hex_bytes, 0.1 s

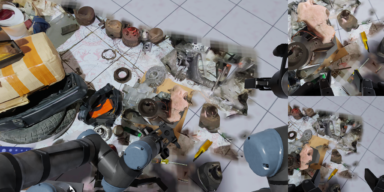R 366 614 332, 6 90 44, 100 -3 -7, 87. L 74 942 256, 29 87 39, 60 15 -78, 49. Camera 1280, 1 90 43, 100 -1 0

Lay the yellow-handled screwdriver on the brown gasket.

8008008008008008000177D88509427677948C272D
